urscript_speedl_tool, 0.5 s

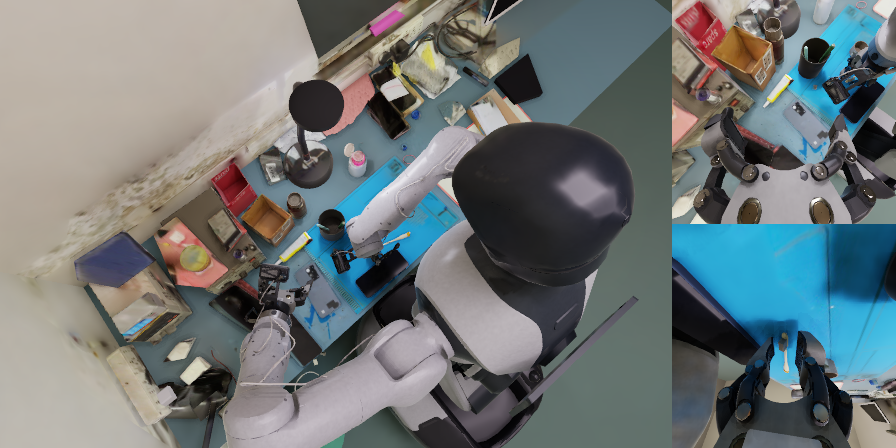R 107 1277 269, 16 99 6, -37 0 93, 29. L -136 1089 153, 9 62 78, 99 0 -12, 120. Camera 1296, -1 96 27, 100 1 0

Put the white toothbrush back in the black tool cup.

speedl(in_tool([0.000, 0.001, 0.000, 0.00, 0.00, 0.00]), a=5) # right
rq_move(255) # right
speedl(in_tool([0.000, 0.000, 0.000, 0.00, 0.00, 0.00]), a=5) # left
rq_move(0) # left
